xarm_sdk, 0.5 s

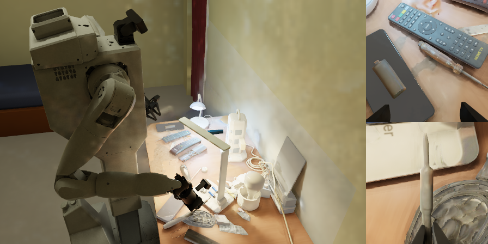R 269 -362 53, 46 8 -88, 17 -99 0, 7. L 304 308 110, 50 -49 -72, -71 -71 -1, 57. Camera -140 -1201 1141, 31 77 -56, 93 -37 0
right.set_servo_cartesian([268.9, -361.7, 52.9, -179.8, -27.9, 9.8])
right.set_gripper_position(62)
left.set_servo_cartesian([303.6, 308.1, 109.6, -179.3, -44.1, -45.3])
left.set_gripper_position(541)

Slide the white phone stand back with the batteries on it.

right.set_servo_cartesian([268.4, -361.8, 49.3, -179.9, -27.8, 9.7])
right.set_gripper_position(203)
left.set_servo_cartesian([303.6, 308.2, 109.5, -179.2, -44.1, -45.4])
left.set_gripper_position(546)
